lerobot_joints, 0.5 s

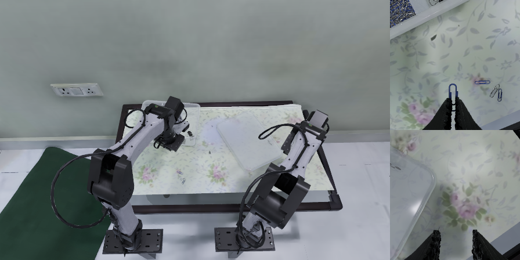R joints -37 87 70 -54 0 -1, 269 -407 136, 25 -20 -95, -61 -79 1, 30. L joints -24 100 83 -66 0 8, 319 59 125, 12 -5 -99, -54 -84 -2, 6. Camera -153 -37 938, 56 0 -83, -2 -100 -2
{"right_j1.pos": -37.4, "right_j2.pos": 87.4, "right_j3.pos": 70.5, "right_j4.pos": -53.8, "right_j5.pos": 0.1, "right_j6.pos": -0.5, "right_grip.pos": 31, "left_j1.pos": -23.9, "left_j2.pos": 100.0, "left_j3.pos": 83.5, "left_j4.pos": -65.9, "left_j5.pos": -0.1, "left_j6.pos": 8.0, "left_grip.pos": 6}

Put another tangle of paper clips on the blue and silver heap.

{"right_j1.pos": -37.4, "right_j2.pos": 87.4, "right_j3.pos": 70.5, "right_j4.pos": -53.8, "right_j5.pos": 0.1, "right_j6.pos": -0.5, "right_grip.pos": 32, "left_j1.pos": -17.4, "left_j2.pos": 113.5, "left_j3.pos": 99.5, "left_j4.pos": -65.9, "left_j5.pos": -1.5, "left_j6.pos": 0.4, "left_grip.pos": 3}
